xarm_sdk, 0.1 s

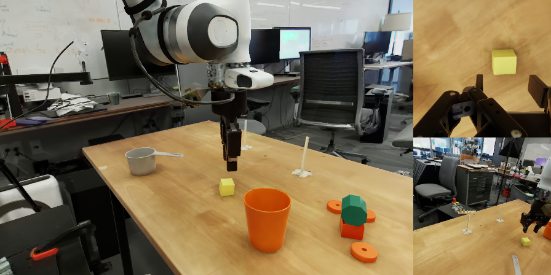R 524 87 81, -1 2 -100, 49 87 1, 59. Camera 194 -352 313, 50 81 -30, 84 -54 -5
arm.set_servo_cartesian([524.4, 87.4, 81.2, 179.3, -1.0, 150.9])
arm.set_gripper_position(565)

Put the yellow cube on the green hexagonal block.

arm.set_servo_cartesian([520.5, 97.6, 71.6, 179.9, -0.1, 153.0])
arm.set_gripper_position(562)
